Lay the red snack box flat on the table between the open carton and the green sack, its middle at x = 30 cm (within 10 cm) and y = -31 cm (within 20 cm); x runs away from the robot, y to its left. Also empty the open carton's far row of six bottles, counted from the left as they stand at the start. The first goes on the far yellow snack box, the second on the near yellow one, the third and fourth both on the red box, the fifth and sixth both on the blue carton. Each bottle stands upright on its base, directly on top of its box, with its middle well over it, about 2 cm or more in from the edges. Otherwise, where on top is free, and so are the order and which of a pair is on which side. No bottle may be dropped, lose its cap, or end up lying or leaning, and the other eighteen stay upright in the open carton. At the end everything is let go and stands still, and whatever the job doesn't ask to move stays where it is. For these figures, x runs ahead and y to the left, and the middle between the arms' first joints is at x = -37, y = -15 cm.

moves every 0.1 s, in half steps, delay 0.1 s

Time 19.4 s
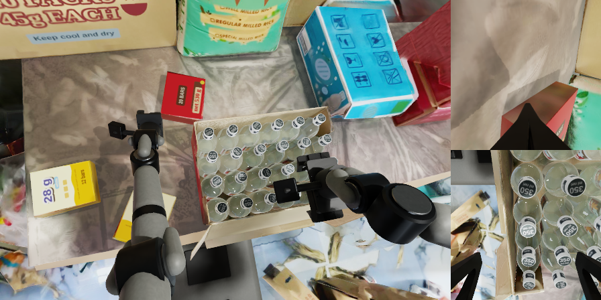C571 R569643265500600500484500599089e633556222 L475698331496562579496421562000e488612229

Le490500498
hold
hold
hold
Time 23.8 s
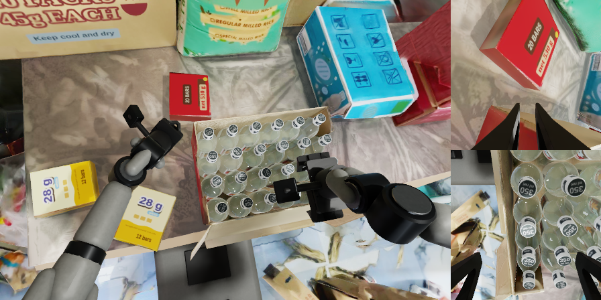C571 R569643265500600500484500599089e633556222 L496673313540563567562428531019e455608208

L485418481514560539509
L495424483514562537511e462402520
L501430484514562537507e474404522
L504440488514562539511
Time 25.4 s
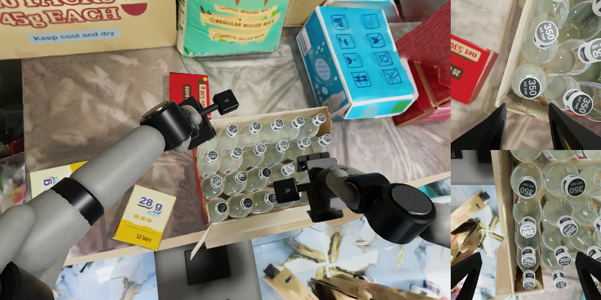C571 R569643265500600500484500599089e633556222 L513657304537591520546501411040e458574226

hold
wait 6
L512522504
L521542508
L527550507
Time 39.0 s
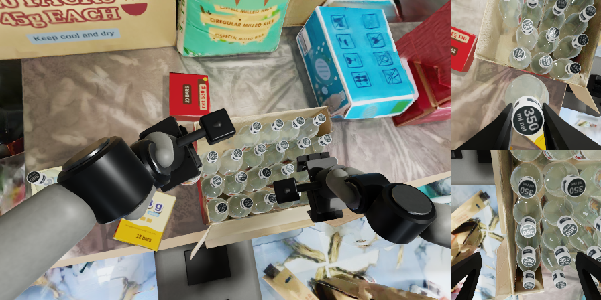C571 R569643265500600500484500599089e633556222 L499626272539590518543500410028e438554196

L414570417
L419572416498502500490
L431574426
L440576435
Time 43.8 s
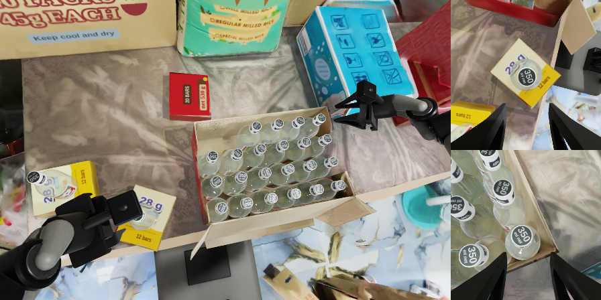C571 R602659322436576513519499598040e627582232 L471640248538591517542500409040e436543170

R507502493
R507502495
R507502493
R503502492
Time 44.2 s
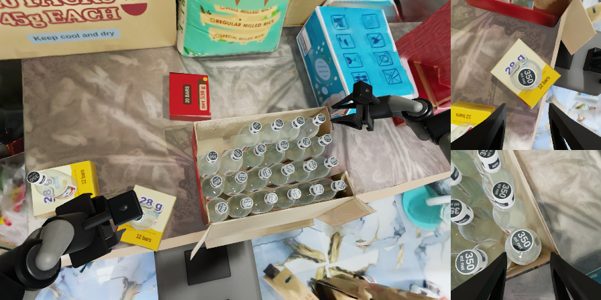C571 R603659321436576513519499598040e627583232 L471640248538591517541500409040e436543170

R503502496
R505502497
hold
hold
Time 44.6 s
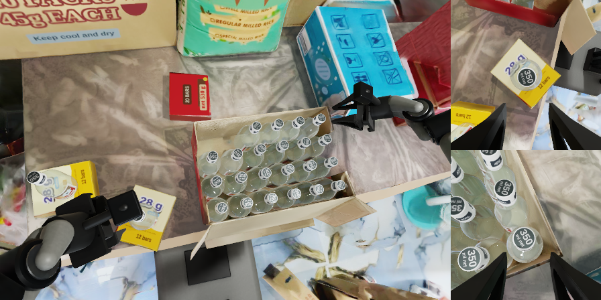C571 R604659321437576513519499598040e626583232 L471640248538591517541500409040e436543170

hold
R486520500
R472538499
R459546501
R460544508
R474530508
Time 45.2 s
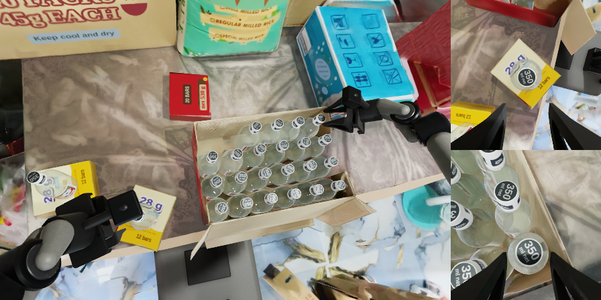C571 R598666320437577511517500599040e624586233 L471640248538591517541500409040e436543170

R485514508
R497504508
R501502506
R501502506
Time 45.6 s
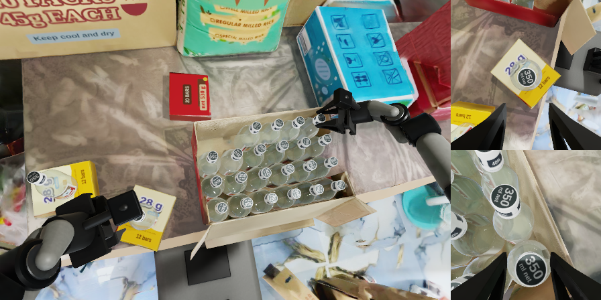C571 R596668321437576511517500599040e623588234 L471640248538591517541500409040e436543170

R499502506
R499502506502502500460
R497502504502502500460
R500502502500502498473
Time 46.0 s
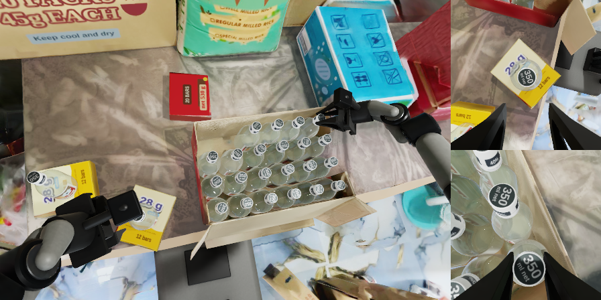C571 R596668321437576511518500598027e622588234 L471640248538591517541500409040e436543170

R499500504500502498473
R501500504502502500473
R503478505
R501456504
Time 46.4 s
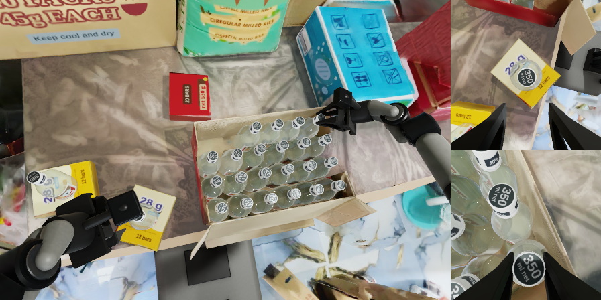C571 R596668321437577512518500598027e624586234 L471640248538591517541500409040e436543170

R504410503
R505366509
R510336516
R510334514
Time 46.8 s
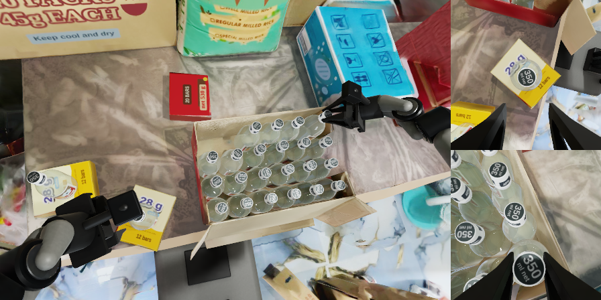C571 R596651320438577512520501598027e629576230 L471640248538591517541500409040e436543170

R503338509
R503338509
R516364515504510501490
R527386523504522501490
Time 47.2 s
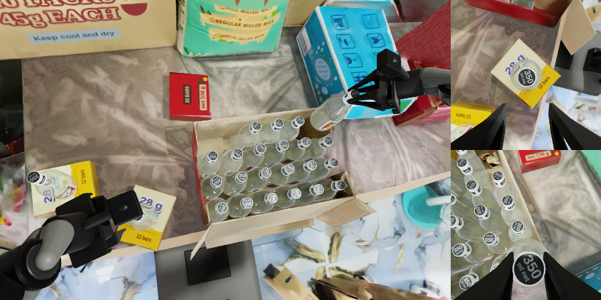C571 R597627321438577512521501598027e633564227 L471640248538591517541500409040e436543170

R557430536502546500490
R575456549504564501490
R585474551504570499490
R585476551504570501490
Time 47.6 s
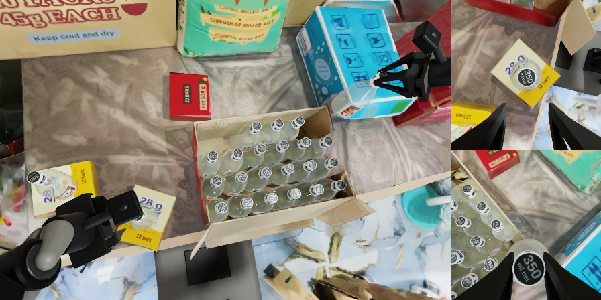C571 R612619328450578536560501580027e634557224 L471640248538591517541500409040e436543170

R582472554506570501490
R584468558506572501490
R581472562508568503490
R578478566508564503490
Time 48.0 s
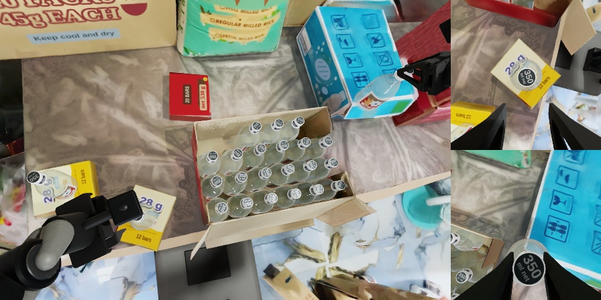C571 R630619336473579555589499545027e632558226 L471640248538591517541500409040e436543170

R577492561506552503490
R567502558506540503490
R545502548506524501490
R524498538506512503490
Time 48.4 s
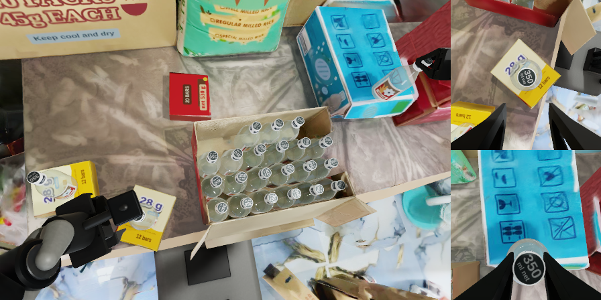C571 R650624346498579561600498507027e624565237 L471640248538591517541500409040e436543170

R499482528507500505490
R484470524509496506490
R485474516508496503490
R488472514508496503490
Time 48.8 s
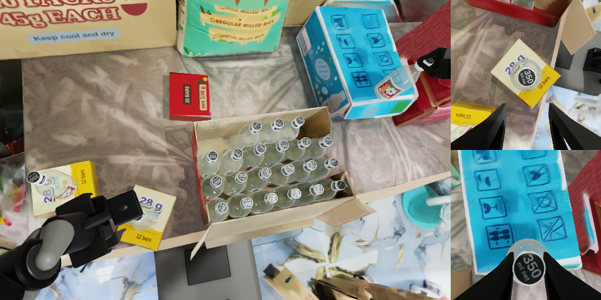C571 R652625347498579561600498505027e620566241 L471640248538591517541500409040e436543170

R489472514506496501490
R498472512506498501490
R498476510
R497482508
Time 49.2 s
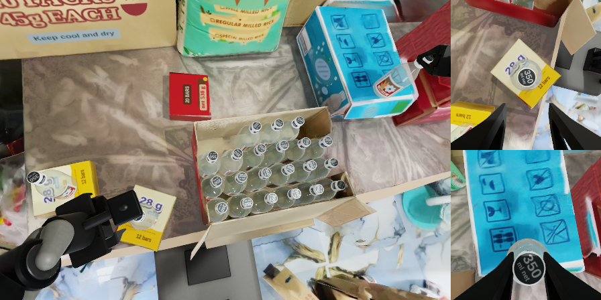C571 R650623349497578563600499506027e620566241 L471640248538591517541500409040e436543170

R499490504
R500494502
R500496502
hold
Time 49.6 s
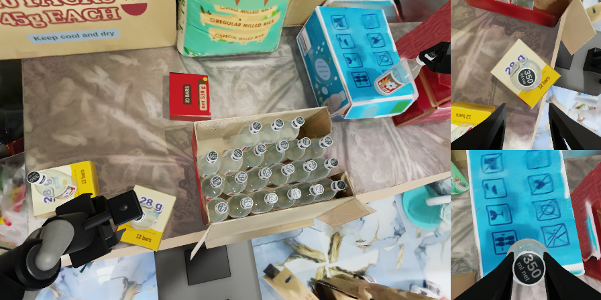C571 R650622349496577563600500506027e620565241 L471640248538591517541500409040e436543170

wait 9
R500512500
R500522500
R498528498
R499532494
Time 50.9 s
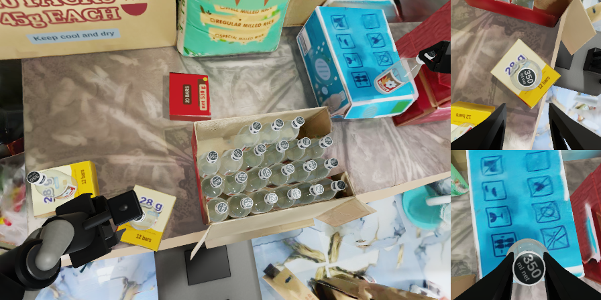C571 R650623350496576564600500506027e620566241 L471640248538591517541500409040e436543170

R501524494
R500514498
R502508498
R502506498
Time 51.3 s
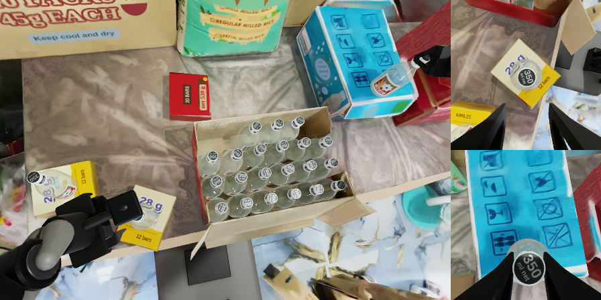C571 R650626349496577564600500507027e620567241 L471640248538591517541500409040e436543170

R501506496498500500514
R501506496500500500514
R500506498500500500513
R503514492
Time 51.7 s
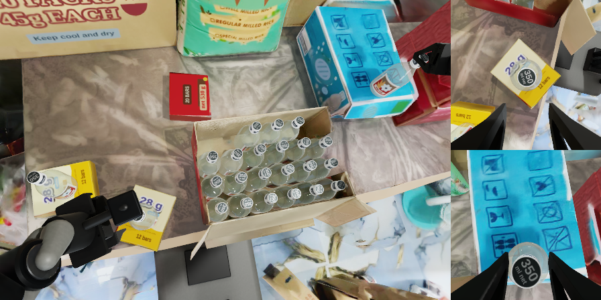C571 R649623351495575566600500507039e620567241 L471640248538591517541500409040e436543170

R501520492
R501514492
R501512494
R502488488
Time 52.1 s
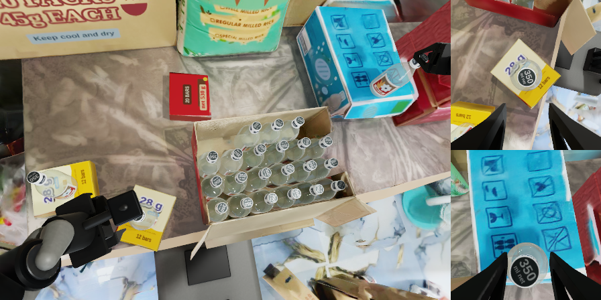C571 R650624350496576565600500507039e620566240 L471640248538591517541500409040e436543170

R503458482
R496448473500494498500
R493452466500486498500
R461494455498464498500
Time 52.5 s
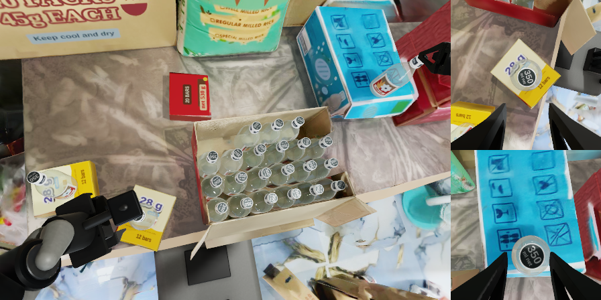C571 R648618346494576564599500511039e626564235 L471640248538591517541500409040e436543170

R432536446498446500500
R408568434496432501500
R402570429496426501500
R404564429498424500500
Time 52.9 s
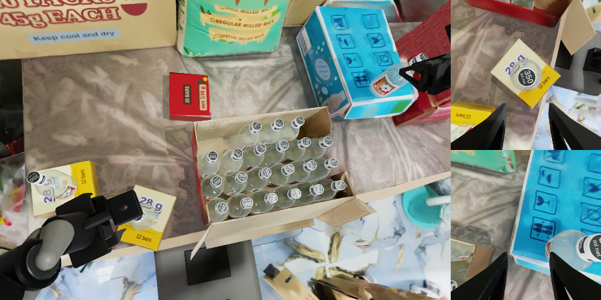C571 R629626335465576554584499555039e633561226 L471640248538591517541500409040e436543170

R404562431498426498500
R398568430496428499500
R396568432496428499500
R401570447496440499500
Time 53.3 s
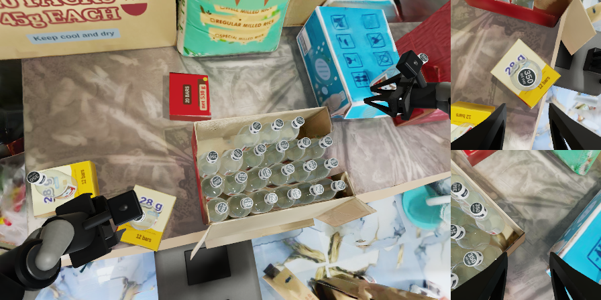C571 R611638323445578531546497589039e634565224 L471640248538591517541500409040e436543170

R399574459496450501500
R407576472497466504500
R420576481497478504500
R445564491498488502500
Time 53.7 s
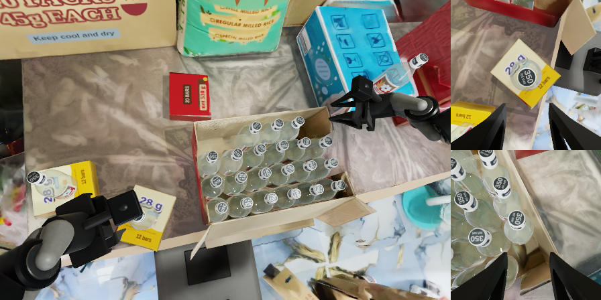C571 R593653317439578515521498598039e631573228 L471640248538591517541500409040e436543170

R456548497498494502500
R476524500
R490508500
hold
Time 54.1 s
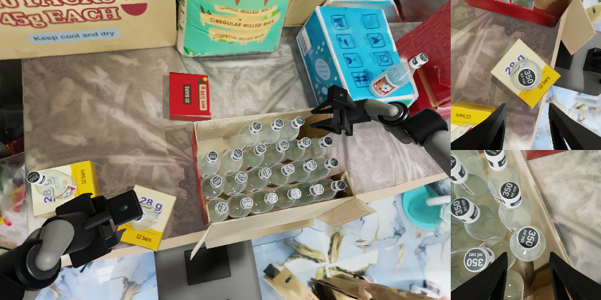C571 R586659317438577512518500598039e629579230 L471640248538591517541500409040e436543170

hold
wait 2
R487520504
R475538506
R459546501
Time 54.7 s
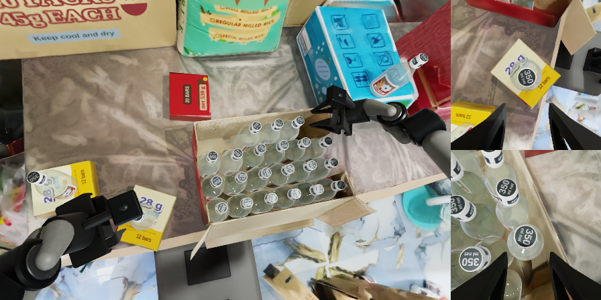C571 R586662318439578513519499598039e627581231 L471640248538591517541500409040e436543170

R457542501
R475526504
R485514504
R493504503
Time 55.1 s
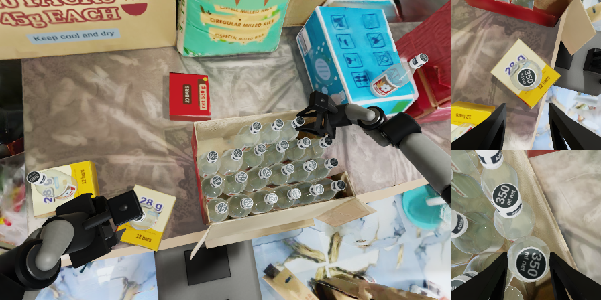C571 R580668318438578512518500598039e624585233 L471640248538591517541500409040e436543170

hold
R500500502500500500460
R500500502500500500460
R498500500500500500473
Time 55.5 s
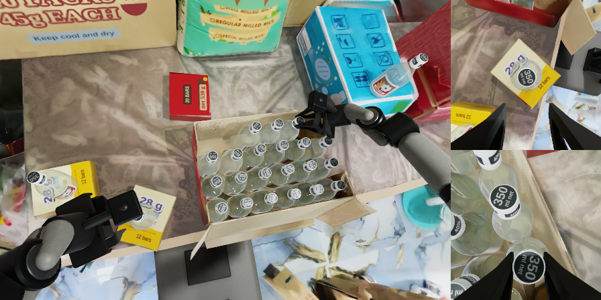C571 R580668318438578512518499598027e624585233 L471640248538591517541500409040e436543170

R498500500500500500473
R498500500500500500473
R500478498
R500456498
R502410502
R501368508
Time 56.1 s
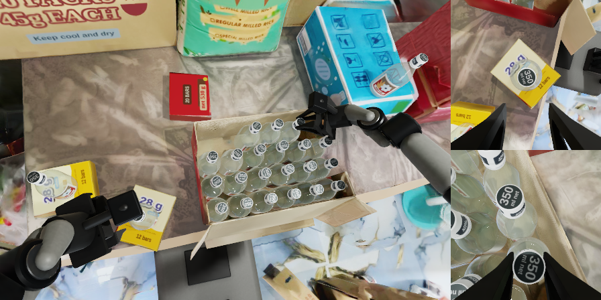C571 R580664316439579511520501598027e627581232 L471640248538591517541500409040e436543170

R502340514
R502336511
R501340508
R497340506
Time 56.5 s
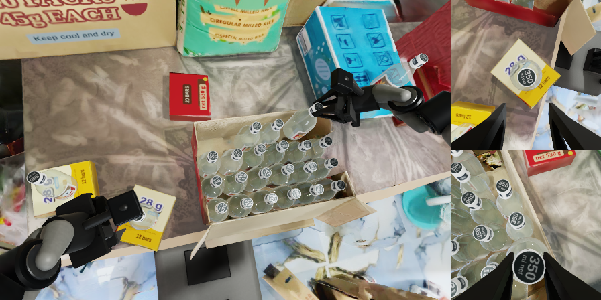C571 R581640317440579511520501598027e631568229 L471640248538591517541500409040e436543170

R509364518504508503490
R521386530504520503490
R550428551504544501490
R572458569506562501490
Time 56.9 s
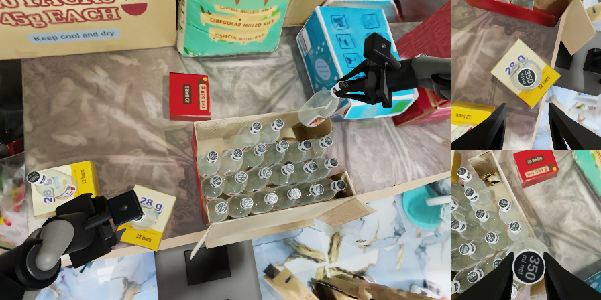C571 R584620320441579517531502595027e632558226 L471640248538591517541500409040e436543170

R584474579506570501490
R586476579506572501490
R576476579506570501490
R570476580506568503490
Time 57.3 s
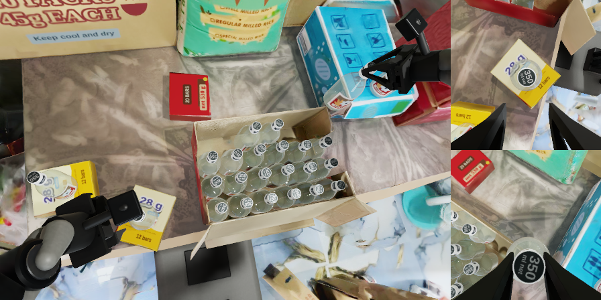C571 R604619334460580545574500567027e631558228 L471640248538591517541500409040e436543170

R566484580506560503490
R570490577506554503490
R560498569506540503490
R546496564508528501490
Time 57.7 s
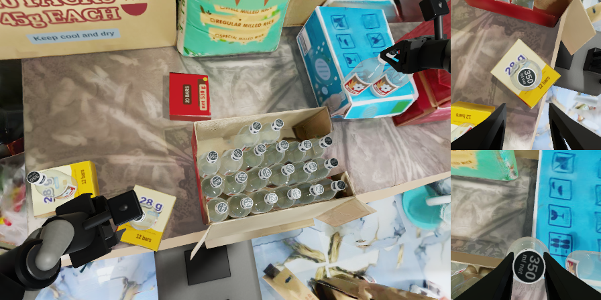C571 R624622348485580558597500526027e622565238 L471640248538591517541500409040e436543170

R530492554508516501490
R513486547508506503490
R492474535507498505490
R482468523508496503490
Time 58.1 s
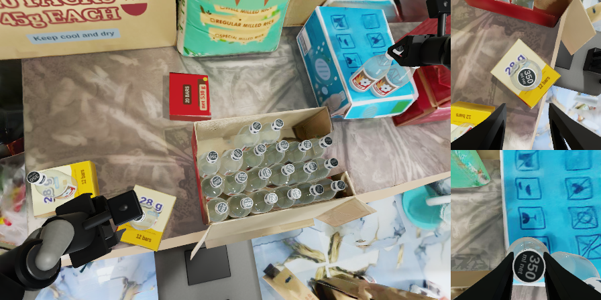C571 R631626354492580559599498516027e613567245 L471640248538591517541500409040e436543170

R483470515508496503490
R491468515508496501490
R496468513508498501490
R498470512508498501490
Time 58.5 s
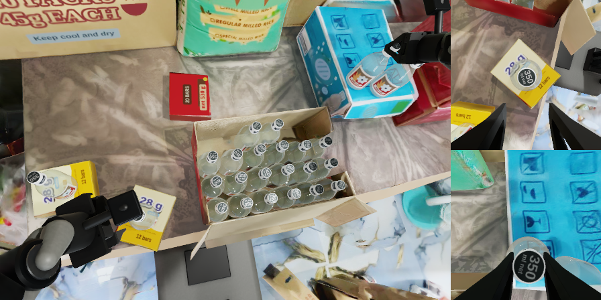C571 R629625355490580559599499517027e612566246 L471640248538591517541500409040e436543170

R498472510506498501490
R499480508
R499490504
hold
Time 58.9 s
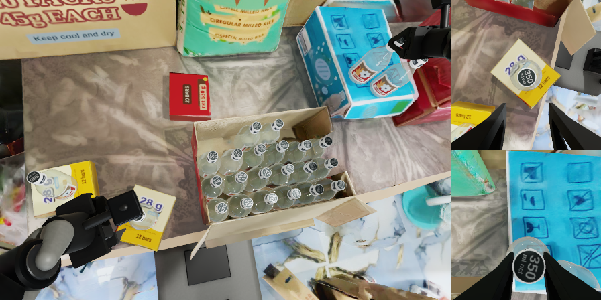C571 R629622357490578561598499518027e612565246 L471640248538591517541500409040e436543170

hold
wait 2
R504514499
R507524497
R507530493
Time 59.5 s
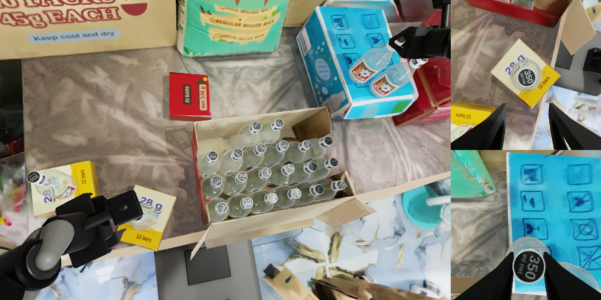C571 R629622357489578562598499518027e612566246 L471640248538591517541500409040e436543170

R508530491
R507516495
R506506499
R504504499
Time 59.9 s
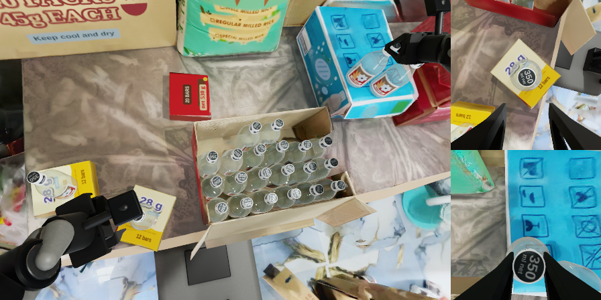C571 R630626356489578561598500518027e613568246 L471640248538591517541500409040e436543170

R502504498
R500504498500500500514
R500504498500500500514
R503504496500500500513
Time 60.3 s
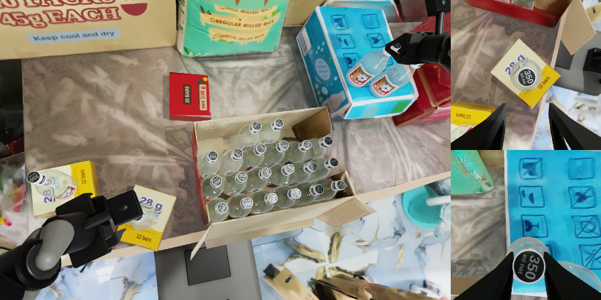C571 R630625357489578562598499518032e613568246 L471640248538591517541500409040e436543170

R503512492
R503516492
R501512494
R501512496
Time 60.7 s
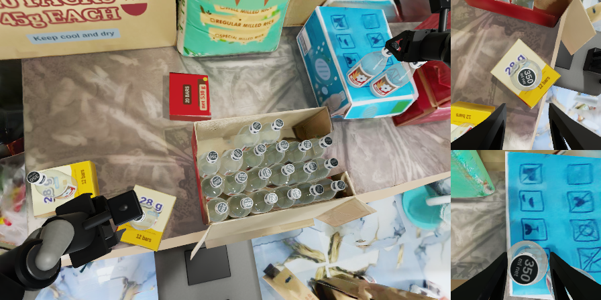C571 R630624357488577563598500518039e614567245 L471640248538591517541500409040e436543170

R502486490
R503460484
R502450474500496498500
R499452467500490498500
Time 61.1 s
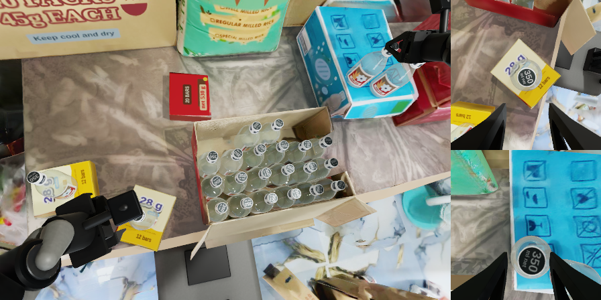C571 R629621354487578562598501520039e617566243 L471640248538591517541500409040e436543170

R471494453500472498500
R447536441500458500500
R425572425498446502500
R418576420498442502500
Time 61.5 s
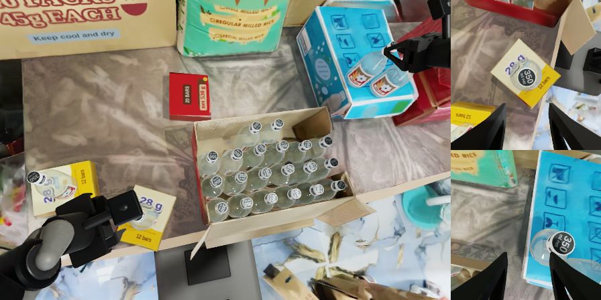C571 R617623344471577557589499546039e628564233 L471640248538591517541500409040e436543170

R416568421498440502500
R417564423500438500500
R413566423500438502500
R412570421498438502500
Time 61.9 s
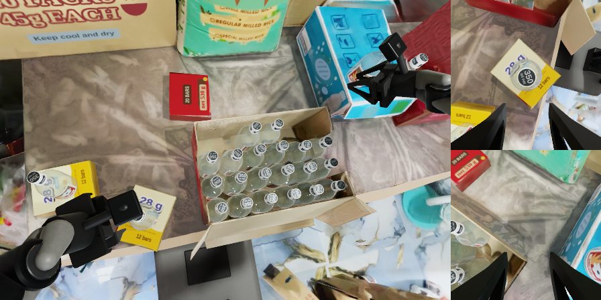C571 R599636329449576540561499579039e632566227 L471640248538591517541500409040e436543170

R411570423498440500500
R409568426500442502500
R408570446499454504500
R413574461498468502500
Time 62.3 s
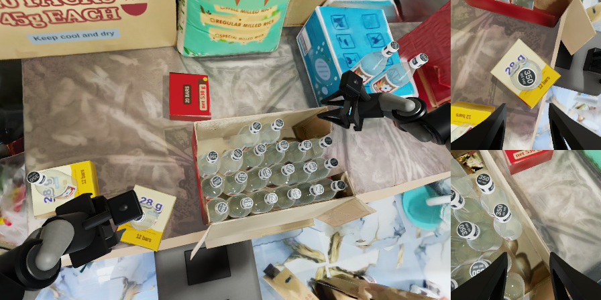C571 R582649316438576519527498596039e631572227 L471640248538591517541500409040e436543170

R432560481498482502500
R455546491498492502500
R478522498
R492508499
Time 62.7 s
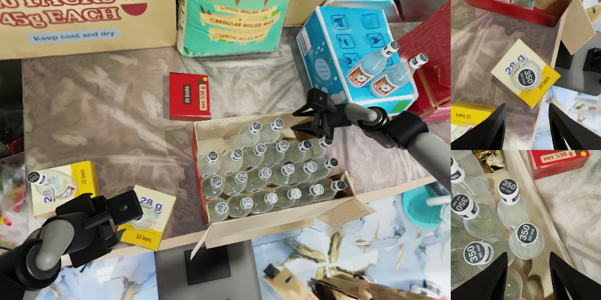C571 R571659314436575513519500598039e628579230 L471640248538591517541500409040e436543170

hold
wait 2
R485520504
R470538507
R459544505
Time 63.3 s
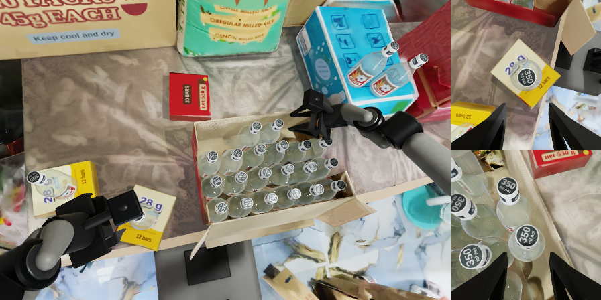C571 R569662314436576513519499598039e626582232 L471640248538591517541500409040e436543170

R459538503
R477524506
R487514506
R497506506
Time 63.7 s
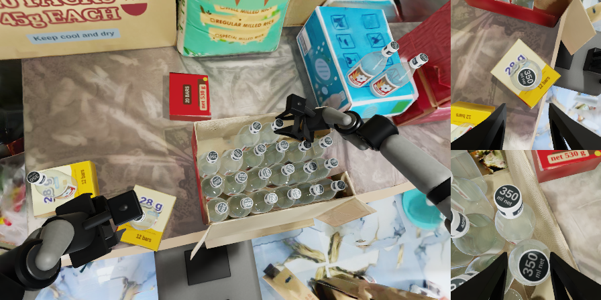C571 R563668314435575512518500598039e623587234 L471640248538591517541500409040e436543170

hold
R502500502500500500460
R502500502500500500460
R500502500500500500472
